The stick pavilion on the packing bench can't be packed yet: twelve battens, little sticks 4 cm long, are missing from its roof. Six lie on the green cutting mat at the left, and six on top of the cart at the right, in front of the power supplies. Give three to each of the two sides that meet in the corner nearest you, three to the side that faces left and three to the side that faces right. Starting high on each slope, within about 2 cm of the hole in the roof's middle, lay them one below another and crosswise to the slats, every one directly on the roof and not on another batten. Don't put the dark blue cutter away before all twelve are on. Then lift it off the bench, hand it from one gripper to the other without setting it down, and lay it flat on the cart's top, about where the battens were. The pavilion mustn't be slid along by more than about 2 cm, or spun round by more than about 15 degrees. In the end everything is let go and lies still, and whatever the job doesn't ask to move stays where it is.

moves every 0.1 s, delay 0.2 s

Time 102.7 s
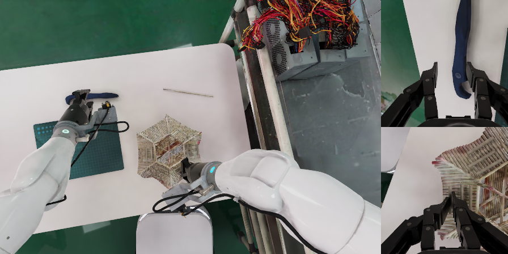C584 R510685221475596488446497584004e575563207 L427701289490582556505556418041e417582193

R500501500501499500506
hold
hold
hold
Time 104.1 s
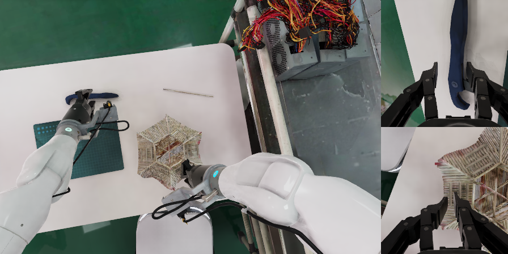C584 R511675220476596488445497583010e578557208 L427708291491582556504557418041e423587193

R501486500 L499505501
R500488501 L499504500
R499491501 L500503500
R499492500 L498504500
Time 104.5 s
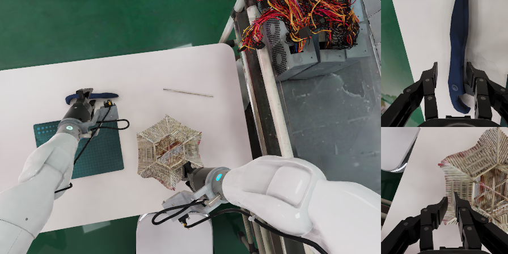C584 R511670220476596488445496583010e579555207 L427710292491582556505557418041e426588194

R500492500 L498504500
R500491500 L499504500
R500491500 L499503500
R499494500 L499502500
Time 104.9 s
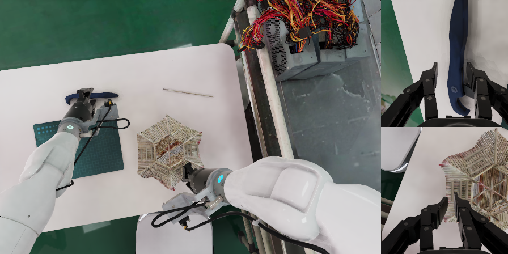C584 R511668220476596488445496583010e580554208 L426711293491582556504557418042e427588194

R499497501
R499498501
R499498501
R499498501
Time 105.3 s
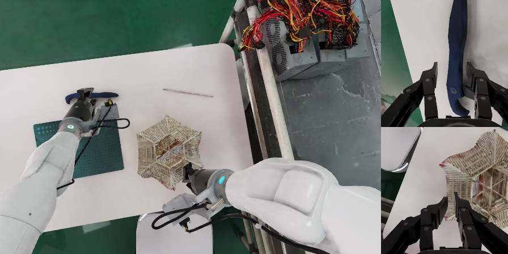C584 R511667219476596488445496583010e580553207 L427711293491582556505557418042e428589194

R499498501
R499498501
R499499501
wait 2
L500502499499501500493
L500503499499501501493
L500504498500499500488
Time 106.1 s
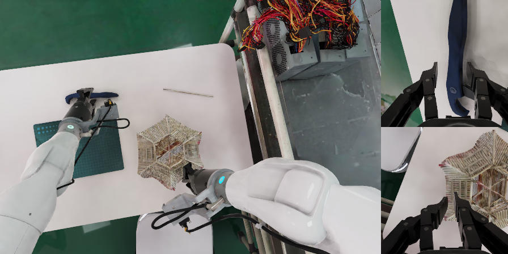C584 R511666220475596488445496584010e580553208 L426711293492582556503556418040e429589194

L501505498500500500492
L500504497499501500467
L500503497499499499471
L500503496499499499473
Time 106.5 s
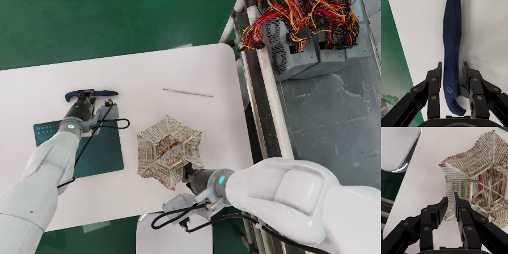C584 R511666220475596488445496584010e580553208 L426712293491582556503557418029e430589194

L500503496499499500473
L500503496499500500473
L501498496
L501494495
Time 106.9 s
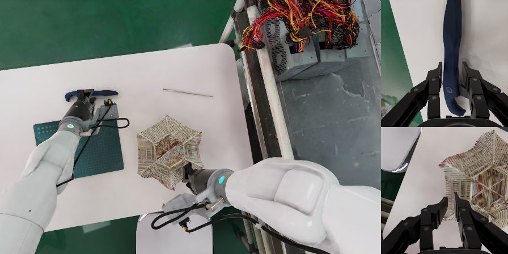C584 R511666220475596488445496583010e580553208 L426712293491582556503557418028e429589194

L500483495
L499475496500500501482
L496475499
L496480500
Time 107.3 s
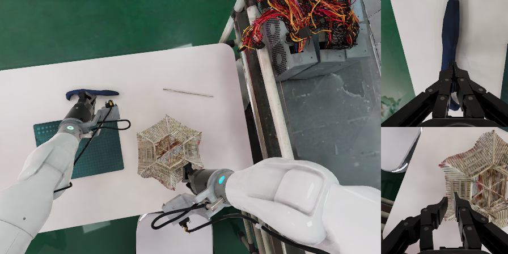C584 R511666220475596488445496583010e580553208 L428707291492583555505556417000e424586194

L500500500
L500500500
L502500497
L499496501
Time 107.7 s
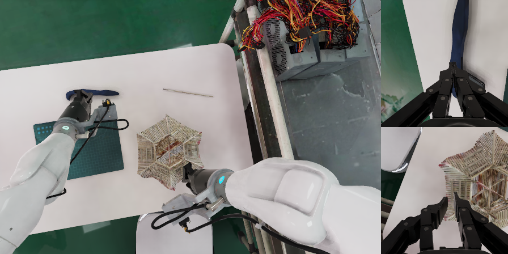C584 R511666220475596488445496583010e580553208 L428704290491583555504556417000e420583194

L496498501
L498498501
L498498501
L499498501
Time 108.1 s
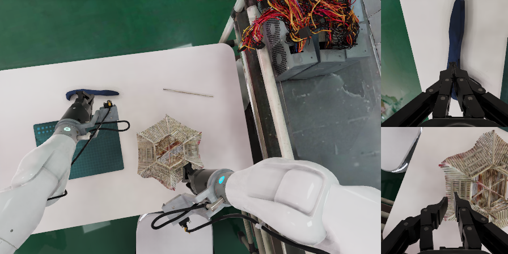C584 R511666220475596488445496583010e580553208 L428703290492583555504556417000e419583194

L499498501
L498498501501495496534
L497498501502491493534
L495499499502488490527
L496498499503486488509
L494497499503485488500
L493497498503486488500
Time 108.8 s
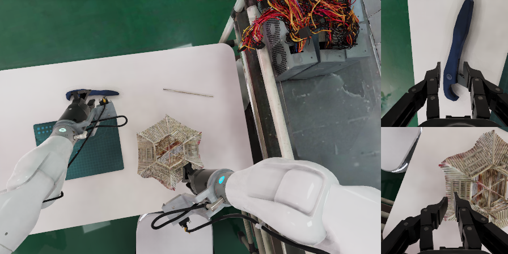C584 R511666220475596488445496583010e580553208 L427703290494582557526557422034e416584191

L492496497502485488500
L490497497502485488500
L490497497502485488500
L489498497502485488500
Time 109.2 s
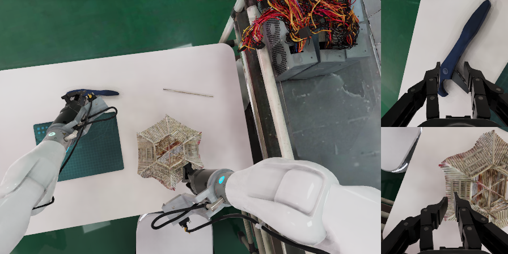C584 R511666220475596488445496583010e580553208 L425702289496581559552552432034e412586187

L489498498503486487500
L490498498503486487500
L489500497502485487500
L492501499502486487500
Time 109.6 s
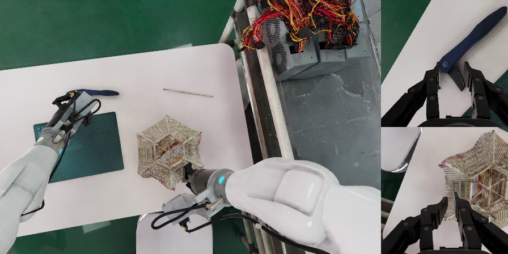C584 R511666220475596488445496583010e580553208 L421702288497579561574543448034e408588182

L493504500502486487500
L491506500502485487500
L494507500502485486500
L497508500501486486500
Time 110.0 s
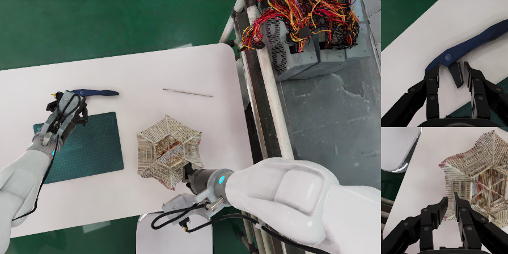C584 R511666220475596488445496583010e580553208 L418703287499577564590529466034e406591178

L498508501501486486500
L499508502502486486500e507511495
L501509501501490489500
L501510500500493493500
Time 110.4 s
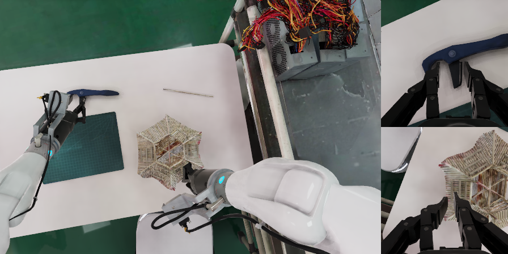C584 R511666220475596488445496583010e580553208 L416706288501576566598511486034e408594176

L500507503501496497500
L502506503
L501504501
L501503501
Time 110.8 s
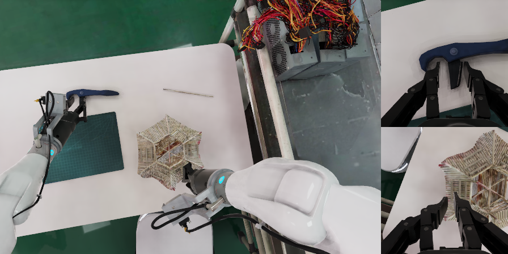C584 R511666220475596488445496583010e580553208 L416710288501575566600506492034e411596176

L501503503
L501504502
L501503503
L501502503
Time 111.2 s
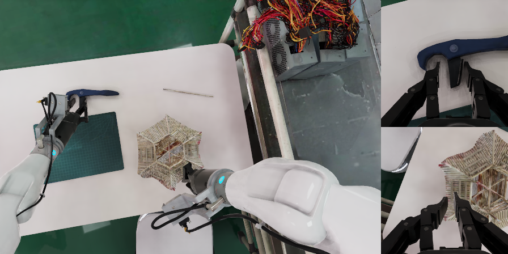C584 R511666220475596488445496583010e580553208 L416712287501575566600506492034e412596177

L501502503
L501501502
L501499502
L501499502
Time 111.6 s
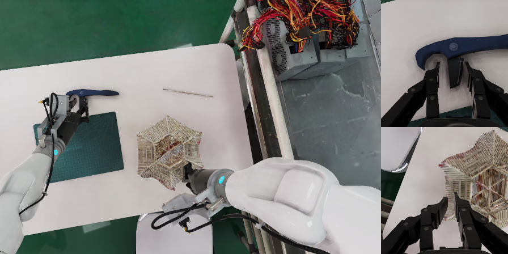C584 R511666220475596488445496583010e580553208 L416714288501575566600506492034e414596179

L500499502
L500499502
L500499502
L500499502
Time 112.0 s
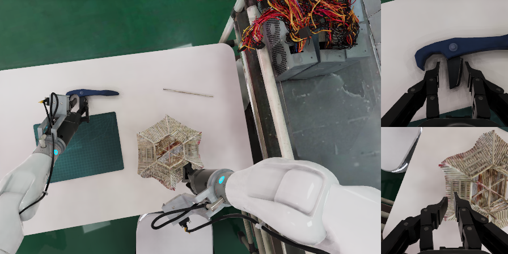C584 R511666220475596488445496583010e580553208 L416714288501575566600505492034e414595180

L500499501
hold
hold
hold
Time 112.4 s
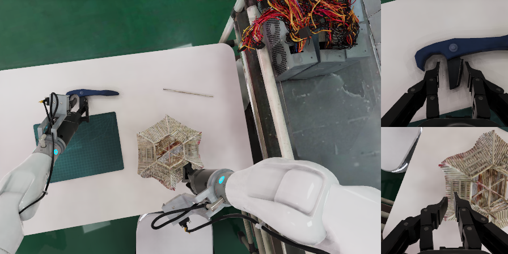C584 R511666220475596488445496583010e580553208 L416714288501575566600505492034e414595181

hold
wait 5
L501501500500500500494
L503502500500500500494
L503501500500500500487
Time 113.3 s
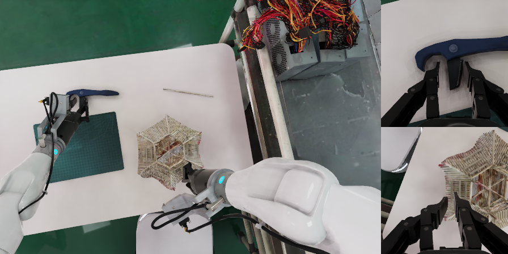C584 R511666220475596488445496583010e580553208 L416713288501575566600505492033e414595181

L502501500500500500487
L501501499500500500487
L500502498500500500489
L500502498500500500494
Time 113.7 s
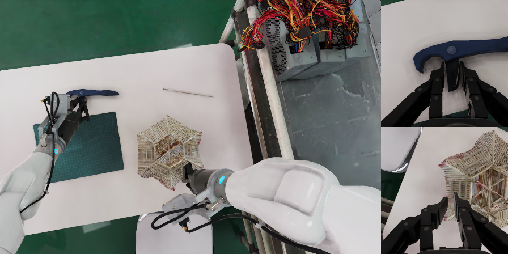C584 R511666220475596488445496583010e580553208 L417713289501575566600506492021e415595181

L500502498499500500494
L500502498499500500494
L500502498499500500504
L500502498
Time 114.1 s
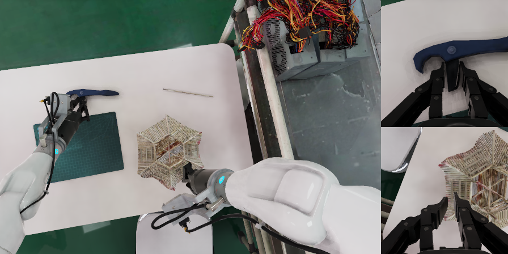C584 R511666220475596488445496583010e580553208 L417713289501575566600506492021e415595181

L500502498
L500502498
L500502498
L500502498
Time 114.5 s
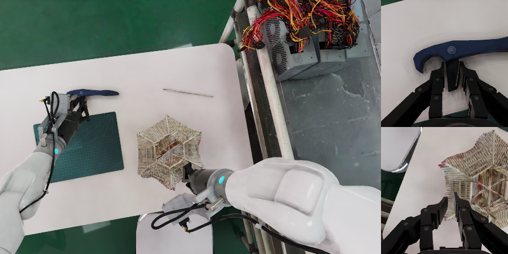C584 R511666220475596488445496583010e580553208 L417713289501575566600506492021e415595181

L500502498
L500502498
L500501498
L500501498
L500502498
L500502499
hold
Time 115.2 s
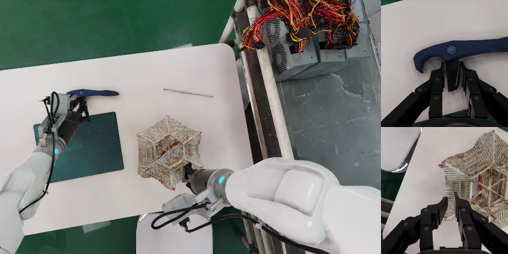C584 R511666220475596488445496583010e580553208 L417713288501575566600506492021e415595181

L500501498
L500501498
L501498498
L501494498
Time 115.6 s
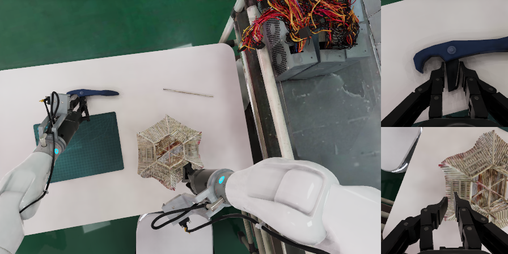C584 R511666220475596488445496583010e580553208 L417713288501575566599506492021e414595180

L506492494500500499500
L500487498501499501500
L499481499
L498480499
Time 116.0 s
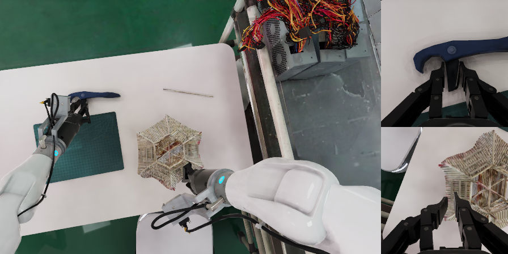C584 R511666220475596488445496583010e580553208 L419712285502576565600504492021e411597176

L502484496
L501491498
L499494503
L499496504
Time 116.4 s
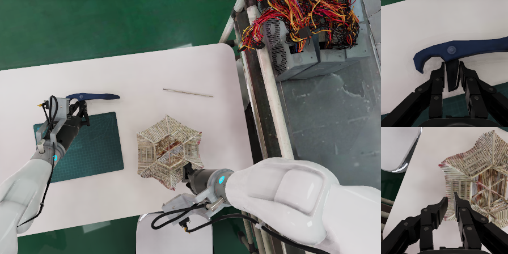C584 R511666220475596488445496583010e580553208 L419707283501576565600506492021e408599170

L500496504
L501495505
L501495505
L501495505
L501495505
L501495505
L501496504
L501497503
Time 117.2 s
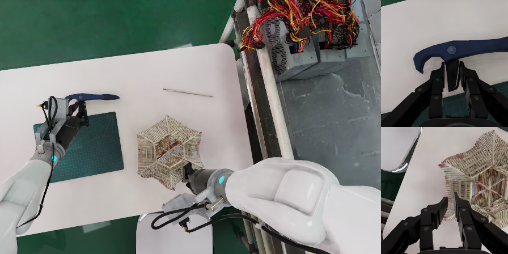C584 R511666220475596488445496583010e580553208 L419707284501576565600506492021e408599170

L501498502
L500499501
L500499501
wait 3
R502495504501505500540 L502494501
R504491509501509500540 L504489501
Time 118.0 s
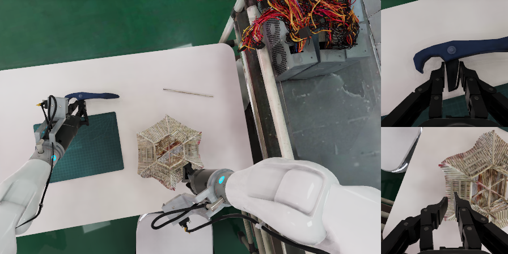C584 R511666220475596488445496583010e581552207 L419706284501575566600506492021e407598170

R508484519502512501535 L507480502500502499500
R509480525503515502516 L509475501500504499500
R510475533504516503506 L514464504500506498500
R511473537504516503500 L521459505500508496500
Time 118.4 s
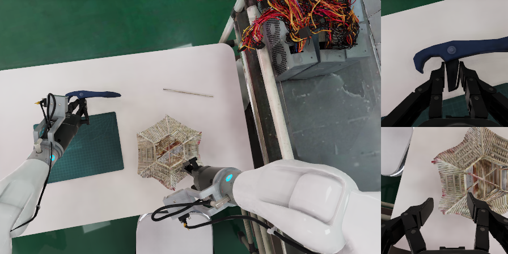C584 R513661225473596494460494592053e584549206 L422699285504575566599504490021e404595170

R509476536504514503500 L522462507500507496500
R507481531503512503500 L520469505500505497500
R506484528502511503500 L523473503500506497500e495490504
R504490518502507502500 L514484502500504498500
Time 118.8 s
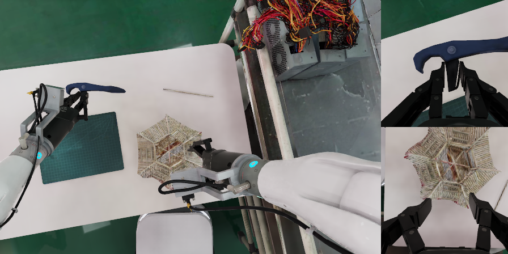C584 R515652239469595505479488597054e589545204 L431684288514574566598500480021e398587172

R502491518502507502500 L515485504500502498500
R503490523502508503500 L522482504500504498500
R504487531503510504500 L531475508501506497500
R503492520501507502500 L520485505501504498500
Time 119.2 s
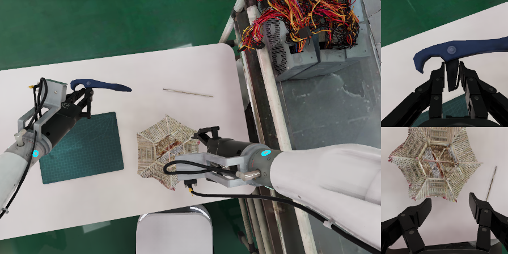C584 R516648247466594510490485598054e591543204 L438676290519574565597497474021e397585174

R502493519501507502500 L520489503501504498500
R500492524502508504500e500505500 L527488504500505497500
R500490531503510505500e500506500 L535481509501506496500
R502496519501507502500 L523488506501504498500
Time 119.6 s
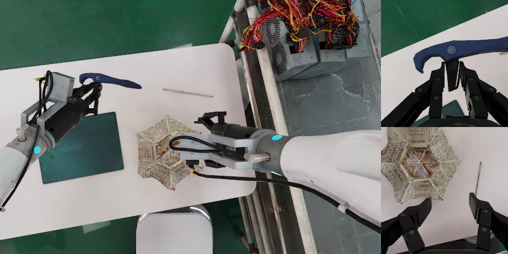C584 R516644257464592517502483598054e591543203 L447670292526572564595494468021e398582177

R501497519501507502500 L522493504500503498500
R498496525501508504500 L527492505500504498500
R499495531502510505500 L538486508502506496500
R499498518501506503500 L524492505501504498500
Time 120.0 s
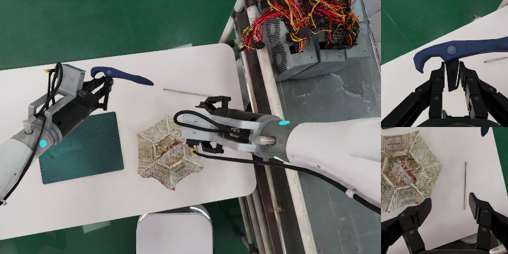C584 R516642267462590523514481597054e590544204 L457665295532570564592492462021e400581180

R498499518501506503500 L523496505501503498500
R497499525502508504500 L530494507501504498500
R496499528502509505500 L537492507501505496500
R498500518501506503500 L526492506501504497500
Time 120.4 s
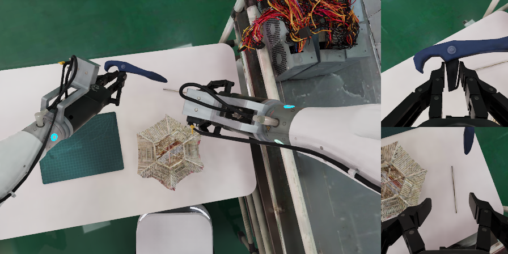C584 R515641276460587529526480595054e589546204 L468662298538568563590490457021e404581184

R498500515500506504500 L519496505501503497500
R497500515501506504500 L519497505502504498500
R497501514501506504500 L521496505502503497500
R498502511501505503500 L518497504501502497500
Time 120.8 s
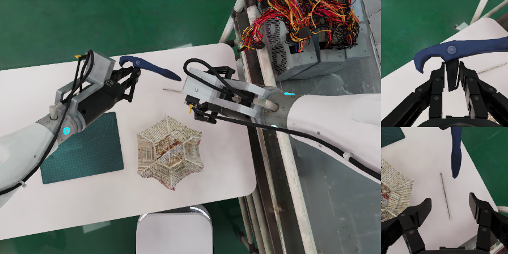C584 R514640284458584534536481592054e587548205 L476660300543565562587489451021e408582187

R499502509500504503500 L513498503500502498500
R499501506500503502500 L510499501
R499501505501503502500 L509497501501502498500e506505500
R498501505501503502500 L510498501501502498500e506507500
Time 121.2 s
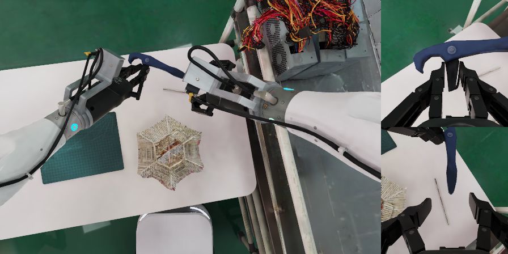C584 R514640288457582537542482589054e587550205 L481660302546564562585487449021e411583188

R501503505500504502500 L509501500500502498500
R501503506500504502500 L511501500500503498500
R501503504 L509500500
R502503501 L506500499
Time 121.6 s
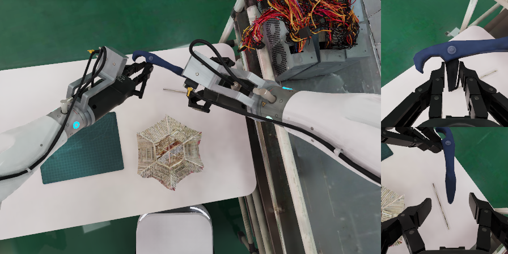C584 R512640290456580540546483587054e588550205 L484659303550561561583487445021e413585189

R502502500 L504500498
L502500499
L502500499
L502500499
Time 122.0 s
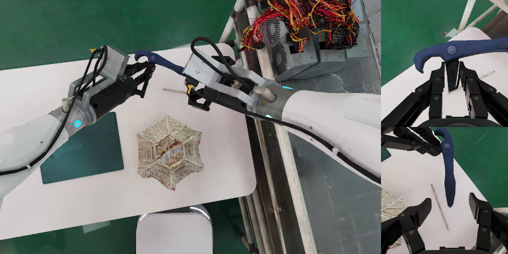C584 R513640291456580540547483587054e588551205 L485659303550561561583486446021e414585189

L502500499
L502500499
L502500499
L502500499
L502500499
L502500499
L502500499
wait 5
R498505503
R497510506
R492515508
R489514508
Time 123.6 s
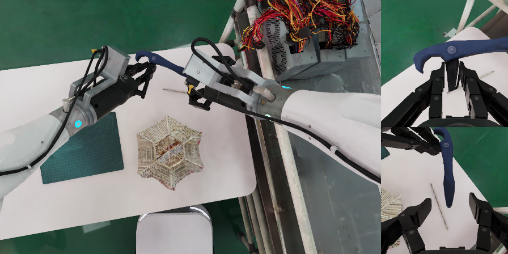C584 R513643292457581540547482587054e586552205 L485659303551561561583486445021e414585189

R489513507500499502500
R492508504
R494507503
R493505504
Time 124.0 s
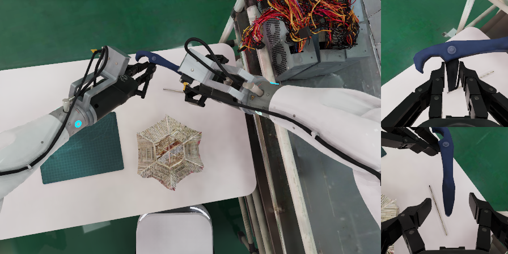C584 R511648294455580540546482587054e582556207 L485659303551561561583486445021e414585189

R493505504
R493504503
R494503503
R494503503499499500500
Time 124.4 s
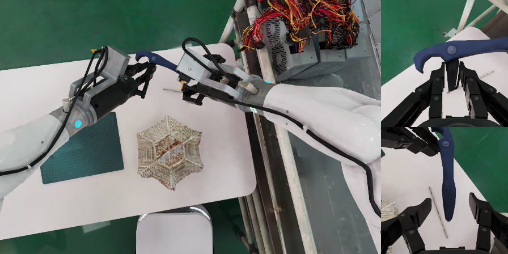C584 R509651296455580540546482587054e578558207 L485659303551561561583486445021e414585189

R494504503
R493502501499500501460
R495500500500500501460
R498499500500500501460
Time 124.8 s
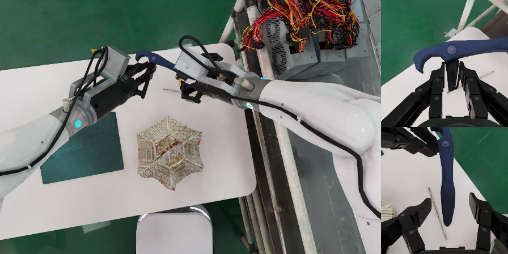C584 R508652297455581539545483587045e575559208 L485659303551561561583486445021e414585189

R498499500500500501475
R499499500500500501480
R499499500500501500480
R499499500500501500480
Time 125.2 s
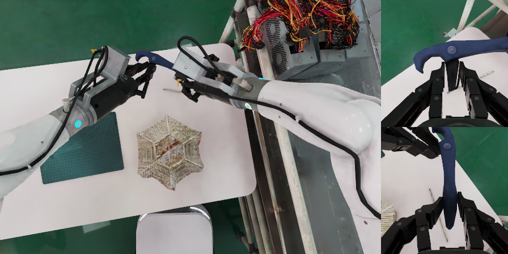C584 R508652297455580539545483588021e575559208 L485659303551561561583486445021e414585189

R499499501
R499498501
R499498501
R499498501
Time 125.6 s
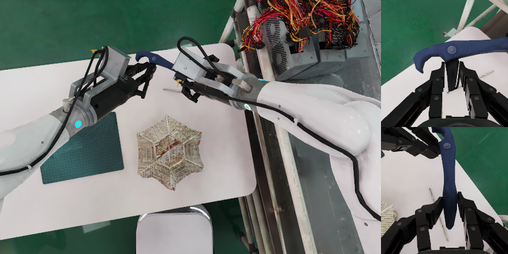C584 R508653297455580539546483587021e575559208 L485659303551561561583486445021e414585189

R499498501
R499498501
R499498501
R499498501
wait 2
L500500500501500500520
L500500500501500500520
L498503499500500501515
L496505498
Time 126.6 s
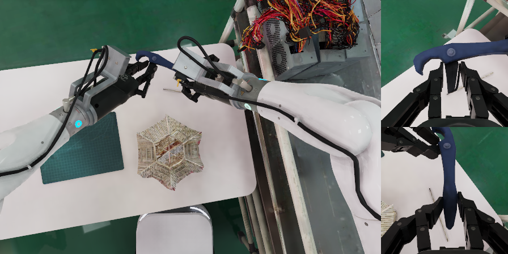C584 R508652297455580539546483587021e575559208 L486658303551560562582486445036e414585189

L497505498
L498505498
L497505497
L493501493
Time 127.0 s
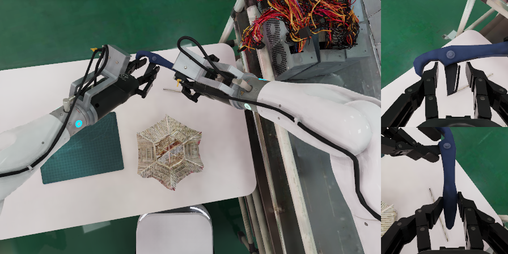C584 R508652297455580539546483587021e575559208 L486658303551560562583486445039e413585189

L490496489
L482491482
L477488476
L479493482
R503498496 L481494483
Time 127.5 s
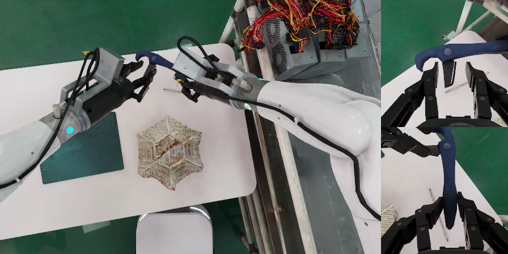C584 R508652297455580539546483587021e576559208 L482651298551560562582486445039e406583185

R507496492 L482490479
R518494485 L482492483
R527492481500500499490 L485497488
R531490478499501501490 L492502492
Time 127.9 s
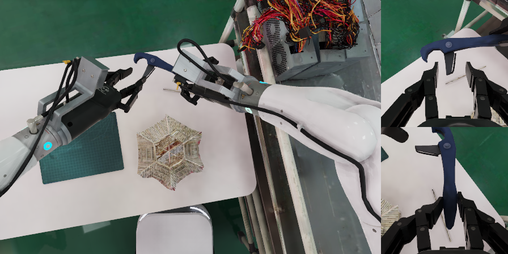C584 R508650293454580539546484587021e582558206 L477645292551560562582486445039e399579180

R533490477498504502490 L495505496
R531491477498505502490 L496507498
R531491479499504501490 L497506497
R532490479498504502490 L497506497
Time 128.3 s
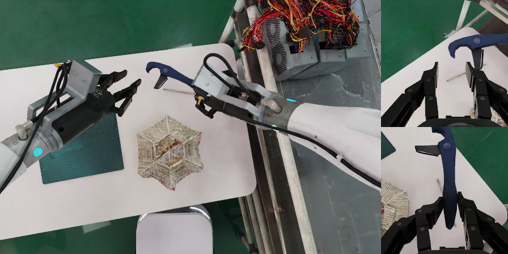C584 R518646284453580538549488586021e596555200 L475644291551560562583487445039e397578179

R533490478498504502490 L497506497
R524494485498503502490 L497506498
R523493485498503502490 L497506498
R526492481498504503490 L497506497
